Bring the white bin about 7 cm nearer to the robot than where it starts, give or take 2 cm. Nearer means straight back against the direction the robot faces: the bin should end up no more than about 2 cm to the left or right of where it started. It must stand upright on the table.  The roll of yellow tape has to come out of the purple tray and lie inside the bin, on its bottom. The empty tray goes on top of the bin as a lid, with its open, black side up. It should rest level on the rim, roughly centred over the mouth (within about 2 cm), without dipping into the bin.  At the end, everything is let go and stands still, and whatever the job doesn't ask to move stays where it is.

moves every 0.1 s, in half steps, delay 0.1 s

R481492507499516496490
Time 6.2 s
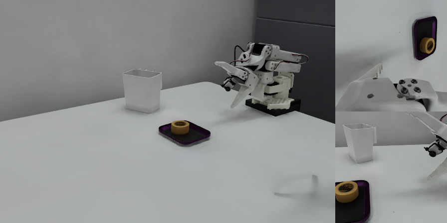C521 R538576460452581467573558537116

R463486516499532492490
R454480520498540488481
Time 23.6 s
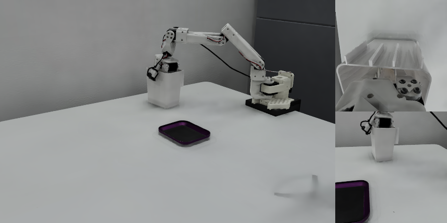C521 R497577491483598504432485572017

R504450500501502508500
R507432502503502514500
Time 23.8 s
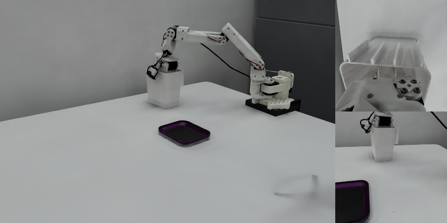C521 R497574491480598505433483572017

R508430499502502516500
R511432500502504516508
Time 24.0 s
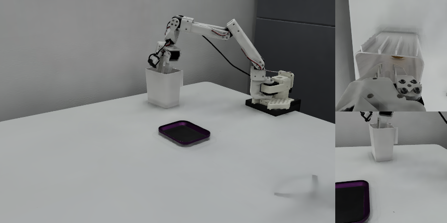C521 R497567491473596506434477572017

R511430500503504518508
R509458501500504511505
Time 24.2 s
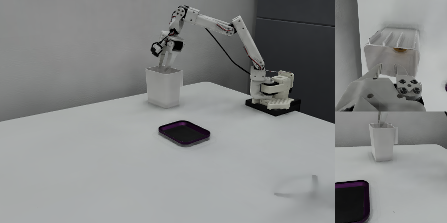C521 R498560491468594506436473572022

R503488503
hold
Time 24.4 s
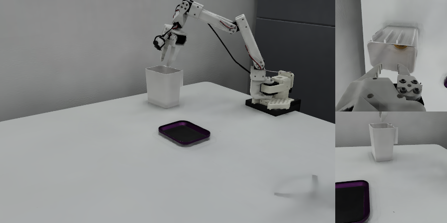C521 R499557491465594507437471572024

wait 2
R501498502484546504500
R500498500469590508500
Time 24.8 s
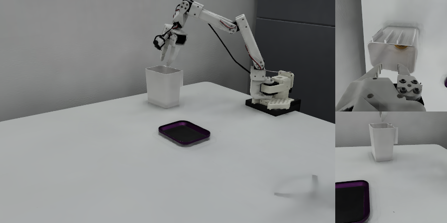C521 R499556491465593507443473578024

R500500500464598507500
R501502502464598507500
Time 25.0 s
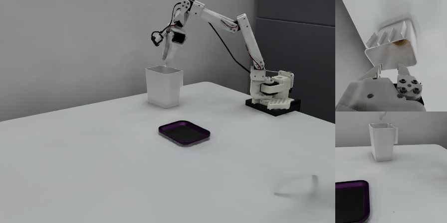C521 R499556491465593507476484596024

R501502502465598509500
R500502500464598507500
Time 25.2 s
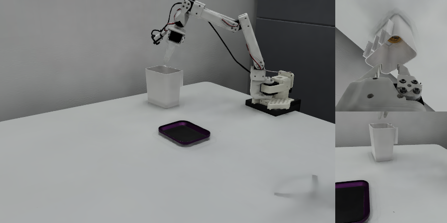C521 R499556491465593507515498599024

R500502500464598507500
R502502499464596507500
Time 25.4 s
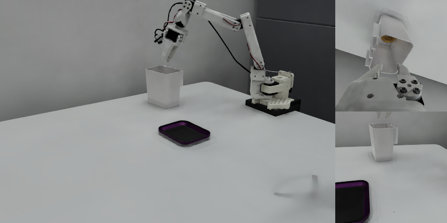C521 R499556492465593507551512585024

R509498477471566502500
R513494455480536499500
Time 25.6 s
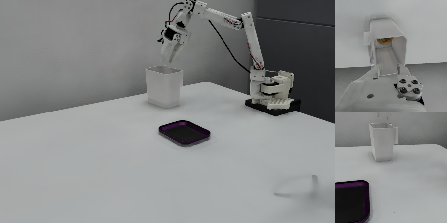C521 R499556492465593507576523561024

R515498445481526496500
R517504444481526496500
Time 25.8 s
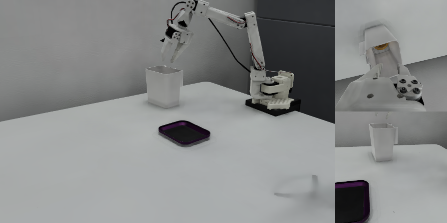C521 R500555487465593505583529548024

R518510446483528494500
R517514444483528494500
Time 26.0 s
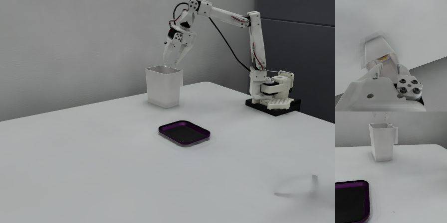C521 R502555482468595502589529536024

R515520445483528494500
R516524447485528493500
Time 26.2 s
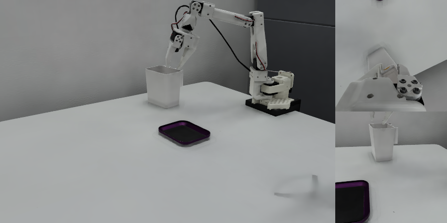C521 R504557476470595499593529523024

R518526446485528493500
R517524444486528492500
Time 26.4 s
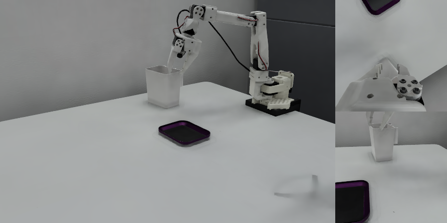C521 R505560471472596496595528510024

R517524444486528490500
R517526444488528490500
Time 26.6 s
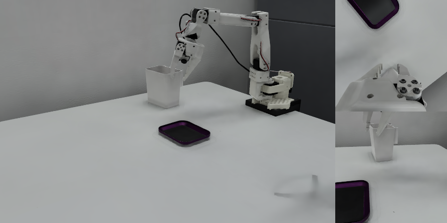C521 R507561465473596494596527497024

R517526444489528489500
R520530445491528486500
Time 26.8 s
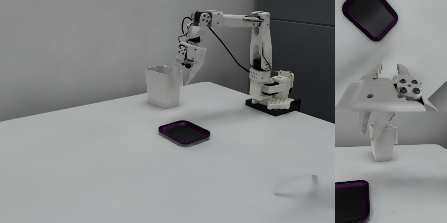C521 R508563459475596492596524484024

R520530445491528488500
R518528446491530488500
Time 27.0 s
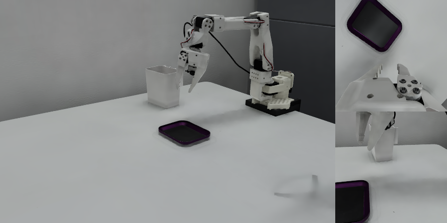C521 R510566454478597490594518471024

R516526447494530489505
R515524445494530489505
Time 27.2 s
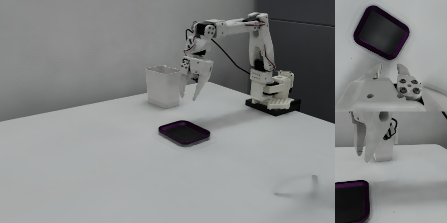C521 R513569449483598491590512459025

R515524445495530491500
R516524447495528491500
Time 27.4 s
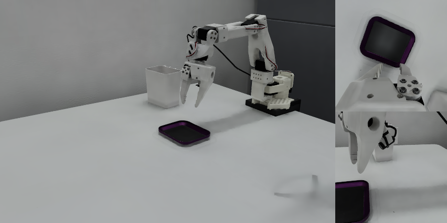C521 R514571443485598490585508448029

R510514470498516494500
R509512473499514496500
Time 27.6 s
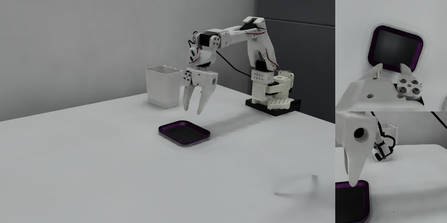C521 R515573439486598489580505440029

R510514470500522494500
R512516470501516491500
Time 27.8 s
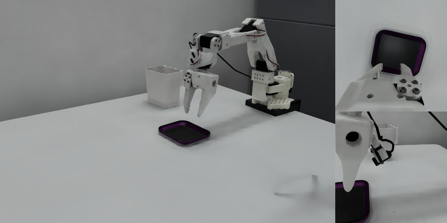C521 R515574436486598489575503434029

R508510482500510496500
R509510484499508498500
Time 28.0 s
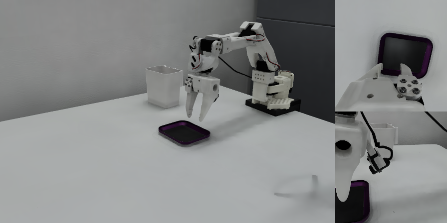C521 R516575433488599489571501429029

R507510485500510496500
R506508483500508496500
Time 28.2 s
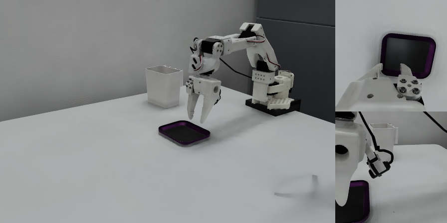C521 R517576432488599489568500427029

R507508485499508498500
R508508486499508498500
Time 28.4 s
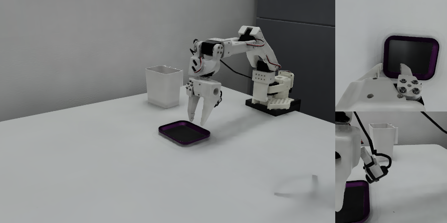C521 R517577431489599489565499424029

R507508485501508497500
R506508487501508497500
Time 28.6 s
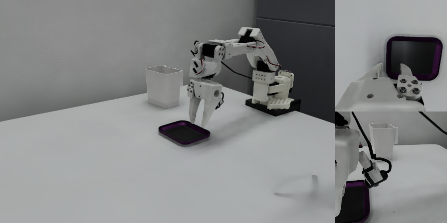C521 R517577429489599489562498422029

R506508493
R506504498
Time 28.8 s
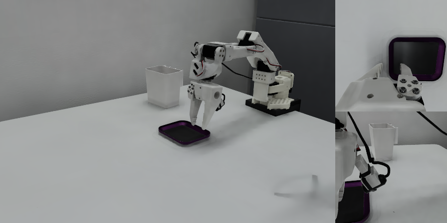C521 R518578428489599489560498420029

R504502499
R503502497
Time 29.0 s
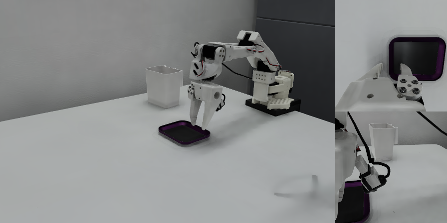C521 R518578428489599489560498420029

R503502497
R504502499
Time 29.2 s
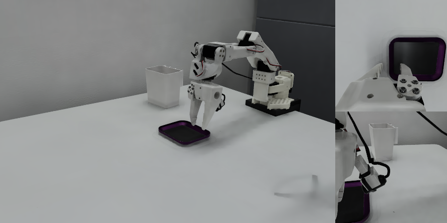C521 R518578428489599489560498420029

R504502499
hold
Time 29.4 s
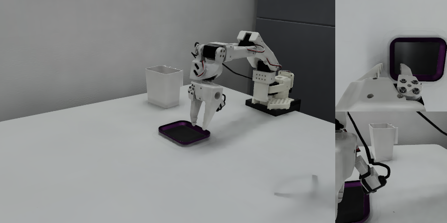C521 R518578428489599489561498420029

hold
hold
